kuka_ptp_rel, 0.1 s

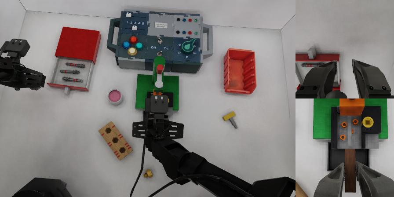R joints 55 21 33 -53 29 97, 288 -12 72, 47 2 -88, 6 -100 1, 15. L joints 19 18 25 -5 40 25, 378 420 84, 14 -1 -99, 4 100 0, 30. Camera 154 16 774, 29 1 -96, 9 -100 1

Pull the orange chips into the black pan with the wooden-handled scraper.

R: PTP_REL {A1 0.20, A2 0.79, A3 0.25, A4 -1.41, A5 -0.49, A6 1.71}
R: GRIP(0.0)
L: GRIP(31.1)
